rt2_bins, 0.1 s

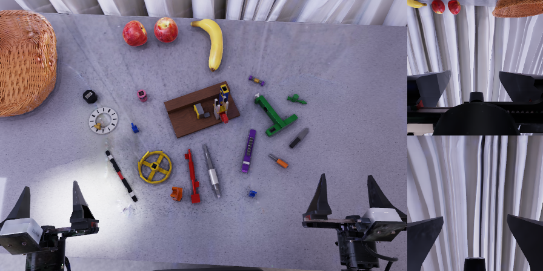R 243 -270 250, 100 -7 -1, 7 100 4, 84. L 243 271 248, 100 9 -2, -9 100 0, 84. Camera 156 -5 766, 34 -1 -94, -3 -100 0

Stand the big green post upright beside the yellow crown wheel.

0 130 128 128 139 143 127 0 128 128 128 128 128 128 0
